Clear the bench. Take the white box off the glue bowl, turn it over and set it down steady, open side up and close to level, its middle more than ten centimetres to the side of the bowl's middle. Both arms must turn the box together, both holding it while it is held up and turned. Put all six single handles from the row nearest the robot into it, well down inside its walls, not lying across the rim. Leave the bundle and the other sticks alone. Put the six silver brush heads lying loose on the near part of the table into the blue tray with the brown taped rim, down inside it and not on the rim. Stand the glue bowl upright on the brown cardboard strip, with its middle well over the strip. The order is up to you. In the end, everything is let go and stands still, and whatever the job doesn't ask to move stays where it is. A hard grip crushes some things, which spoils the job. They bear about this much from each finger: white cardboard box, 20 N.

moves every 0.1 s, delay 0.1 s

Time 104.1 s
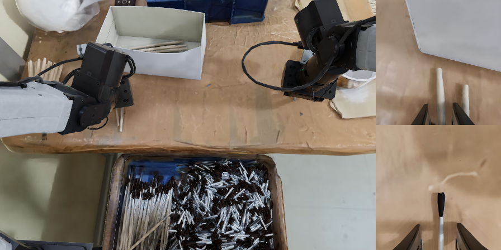C568 R560639325505597523597501477031 L453637330488576564598501518021

L499502500
R501502499 L499502500
R501502499
R501502499
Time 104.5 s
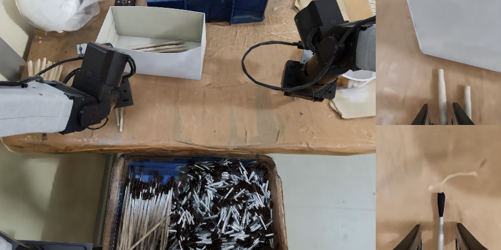C568 R560639325505597523597501477031 L452637331486576564598502518021

R501502499
hold
R501502499 L500502499
R501502499
R501502499 L501502499
R501502499499500500468 L501502499499500499478
R501502499499500500469 L501502499499500499478
R499502499499500500490 L503501498499501499495
R498502499 L504501498499501499495
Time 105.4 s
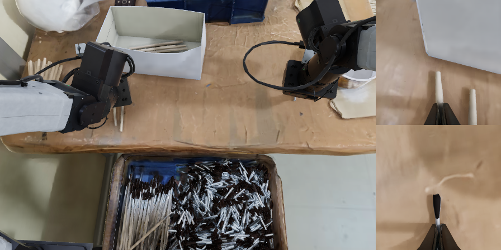C568 R561639325505597523597501477004 L451637331485575564598503520005

R498502499 L504501498499501499495
R498502499 L504501498
R497483504503500501497 L503488492499502498495
R496464509505500501497 L502474486500503498495
R493458505506499501497 L503460482501505497495
R490453504508499501497 L504449485505506497495
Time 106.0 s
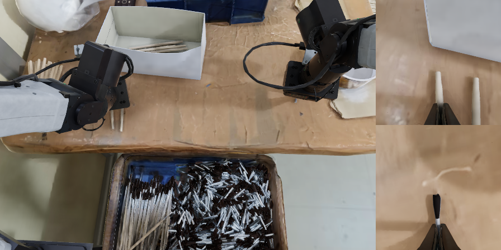C568 R561638324505598520597499477004 L451636327485579560598505518005

R490454505509499501497 L506450491507506497495
R483459499509499501497 L506450491507508498495
R478464492508500501497 L506449489506510498495
R477468485506500500497 L507444491507511497495
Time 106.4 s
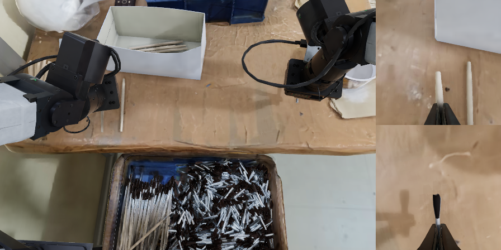C568 R558633320504598519598500479004 L450626322489580559599504514005

R478475478505501499497 L512437497508514496495
R479483472503501498497 L516434503507516496495
R483486473503501498497 L517437506508516496495
R482487472504502499497 L520442515507518496495
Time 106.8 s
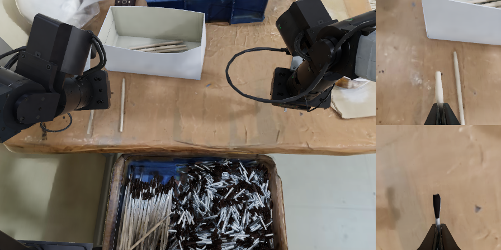C568 R550630312504598518598499482004 L452614318497582558600502501005

R482486471504502499497 L522447522506520496495
R483486475505502499497 L522454524506519496495
R482485475505502499497 L524462524503520497495
R481486473505502499497 L525466523502522498495
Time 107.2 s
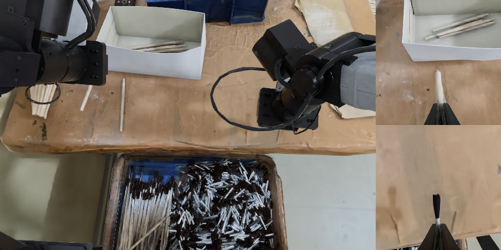C568 R543631302504599516599498484004 L457603323509582557599499486005

R484485477506502499497 L523466522504520498495
R483487477506503500497 L523465521504521498495
R482488474506503500497 L524464520504522498495
R484489477505503500497 L522466520505519497495
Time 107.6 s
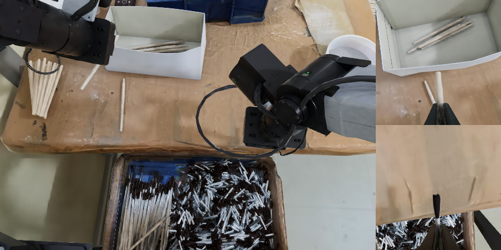C568 R536631292505599515599497486004 L463598329519584550595497468005

R484491476505503501497 L523468520505521497495
R482493475506503501497 L524469520504522497495
R484492478506502501497 L522471519505520497495
R482495479506503501497 L523473520506521496495
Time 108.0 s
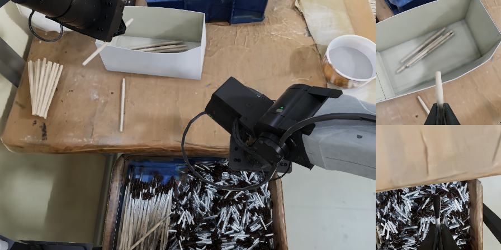C568 R529633282506599514599496488004 L469594336530585543587494451005

R481500479506503501497 L525473521506522496495
R484501481505503501497 L522475519506519496495
R483509483505503501497 L523480518506520496495
R482516483505503501497 L523482519506522495495
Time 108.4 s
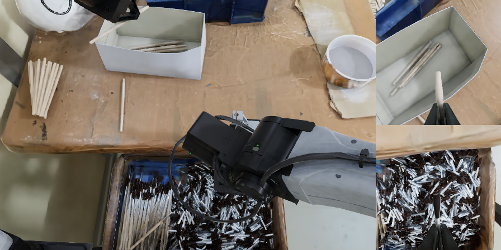C568 R523634274505599515599496489004 L475592342538585535577491437005

R485515485504502500497 L521483518506520495495
R485517486503502500497 L521491516506521495495
R482520489504502501497 L522496516506522494495
R485519489504502501497 L520496514507520494495
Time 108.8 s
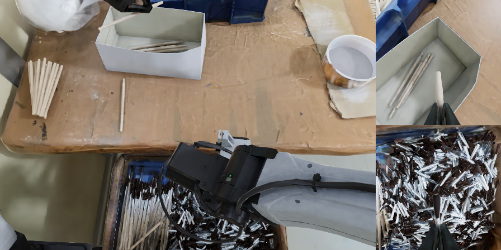C568 R516642268505599515599497489004 L481594347547585525564488424005

R487520490503502500497 L518505513506519494495
R485521492503502501497 L517510512506519494495
R484521493503501501497 L517512512506518494495
R484521493503501501497 L515517510505516494495
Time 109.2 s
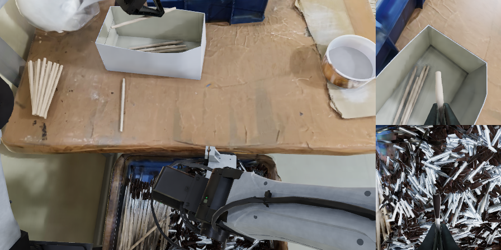C568 R512652264505599515599497490004 L485603352553583516549485414005

R483521495503501502497 L513519509505514494495
R481521496503501503497 L512518510506513493495
R480520497503501503497 L511518511507512493495
R479517498503500504497 L510517510507511494495
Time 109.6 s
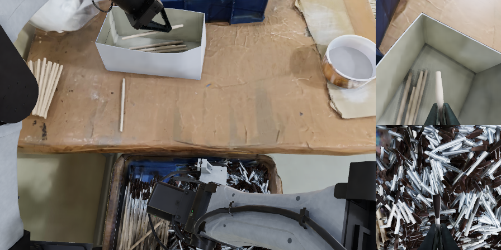C568 R509662261506599514599495490004 L488616353557582507538481410005

R478513499503500504497 L509515508506509494495
R477506501503500505497 L508509506505507495495
R477503502503501505497 L507506504505506495495
R478501502503501505497 L506504504505505496495
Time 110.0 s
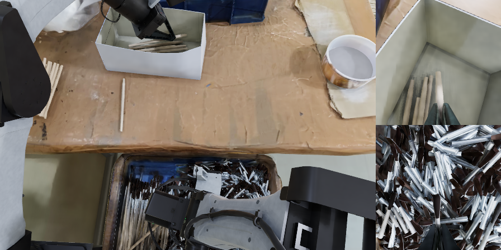C568 R507670259507599514599495491004 L489624355560580505531482407005

R479500502503501505497 L505504502504505496495
R481498502503500505497 L504505500502504497495
R481497502502500505497 L504505500502504497495
R481497502502500505497 L504504501503503497495
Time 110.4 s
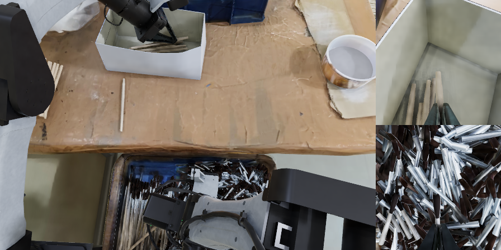C568 R506673259506599514599495490004 L490627356561579504529482406005

R480497502503500505497 L504503502503503497495
R480497502503500505497 L504503501502503497495
R481496503503500505497 L503501501502503497495
R482494504503500505497 L503497501503503497495
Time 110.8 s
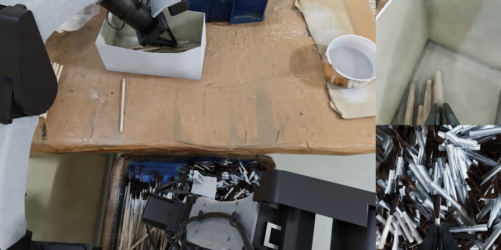C568 R505675258506599514599496490004 L490631356562579502527481406005

R483492504503500505497 L504492502504502497495
R483491504503500505497 L504491502504502497495
R484491503503500504497 L504491501503502497495
R484491503503500504497 L504491501503502497495
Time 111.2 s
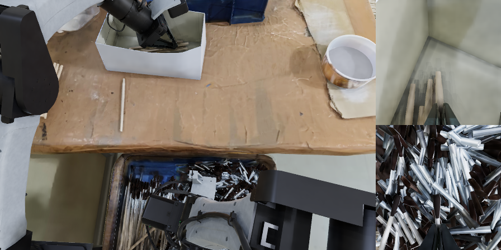C568 R504675258505599514599496490004 L490632356562578502527482405005

R486492503503500504497 L503491501503502498495
R492494503502501502497 L502492501503501499495
R496495503 L501493501
R496495503 L501492500
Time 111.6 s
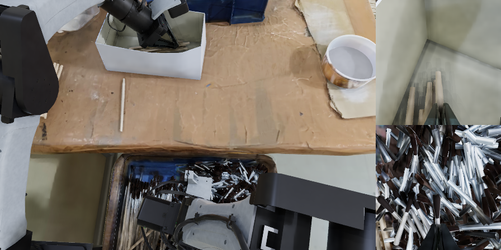C568 R501674259503599515600499490004 L491632356563577502525482405005

R498496502 L501490501
R498497502 L501490501
R498497502 L501490502
R499497501 L501490502
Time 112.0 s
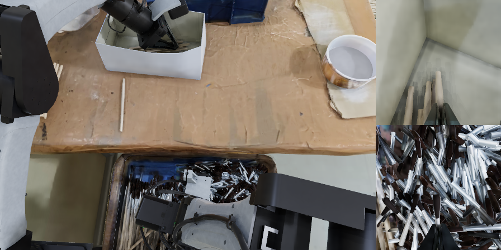C568 R501674259502599516599499490004 L491632356563577502525482405005

R499497501 L501492501
R498497501 L501495501
R498498500 L501498501
R499498500
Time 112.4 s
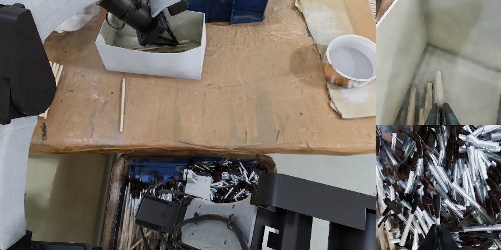C568 R500674259502599516599500490004 L491630356564577504525484405005

hold
hold
hold
hold
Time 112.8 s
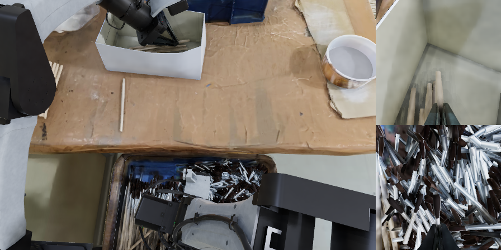C568 R500673259501599516599500490004 L491630356564577504525484405005

hold
R501499500500499500527 L500500501499500500525
R501498500500499500527 L500498501499500500525
R507490501500499500517 L500484501500497501516
R514483502500498499500 L500473500499494503500
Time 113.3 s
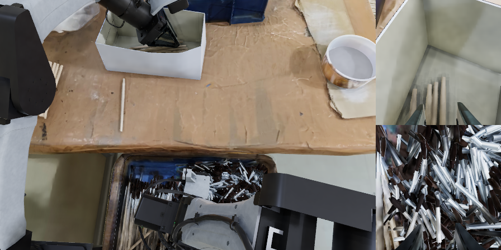C568 R500672260501599517599501490029 L491628356564577504525484404029

R525474503501498498500 L497457498499487505500
R533472505501497497500 L496440499501482506500
R539470509501497496500 L493440492501478507500
R542468513501496496500 L489453483497475508500
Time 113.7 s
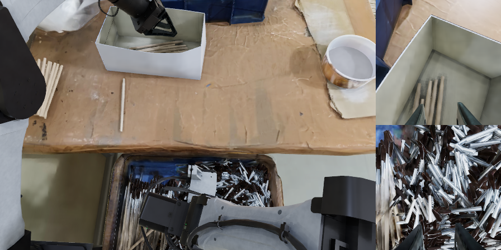C568 R504662260499598518600503492029 L489616357560579512536486408029

R542470514501496496500 L484478478494474509500
R540474514501495496500 L481495478492473509500
R533484511500496496500 L483505481492477508500
R534486511500495495500 L482506480493477507500
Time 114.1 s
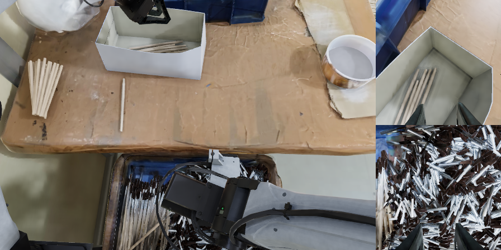C568 R513649264498598520600503494029 L486604350551583523556488418029

R537485512500495495500 L481506478494477507500
R534487511500496496500 L483505479495480506500
R533486513500496497500 L483505479496479506500
R536486513499495496500 L481509477496478506500
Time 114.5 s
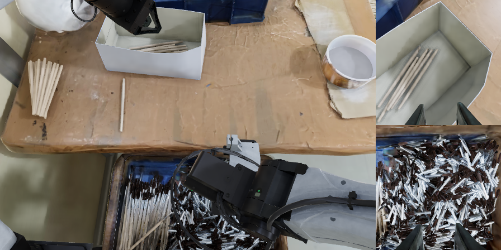C568 R521641269497598522600503497029 L481603344542586529571489431029

R534490511499495495500 L482511478496479506500
R532489511499494497500 L481514478496478506500
R535489511499494496500 L479517477497477506500
R532492509498495496500 L480518479496479506500
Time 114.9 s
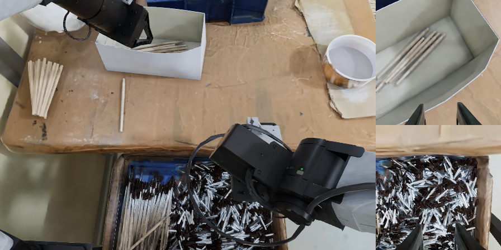C568 R530633275498597524600503499029 L476604337533588534583491445029

R531491509498494497500 L480520479497478506500
R533490510498493497500 L479523478498477506500
R528491509498494498500 L480524478497479506500
R527490510498493499500 L480527479497478506500
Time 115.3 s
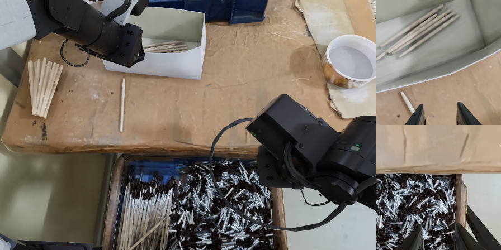C568 R540626280499596526600501500029 L472609330523590537592493461029

R528488512498492499500 L479530480498476506500
R523488512499493500500 L480529480498478506500
R520484515500492501500 L478531480498477506500
R522482517500492502500 L477533479499476506500
